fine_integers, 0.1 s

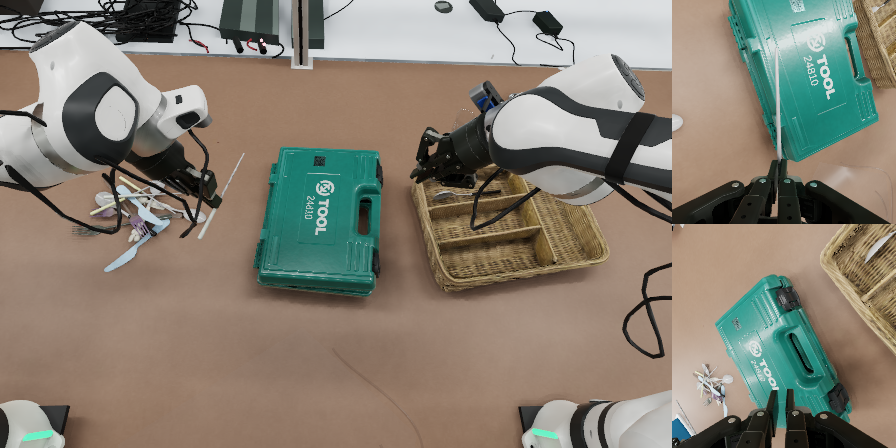R 430 -189 261, 12 48 -87, -46 -75 -48, 12. L 385 185 222, -11 -48 -87, -36 -80 49, 5. Camera -2 2 903, 45 -5 -89, 0 -100 6
43001,-18858,26105,-25376,6636,64,1199,38505,18475,22187,25704,-5174,-127,536

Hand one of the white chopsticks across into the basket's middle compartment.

40185,-13938,27122,-24836,4039,103,1240,36423,11893,22820,24987,-3091,-117,0
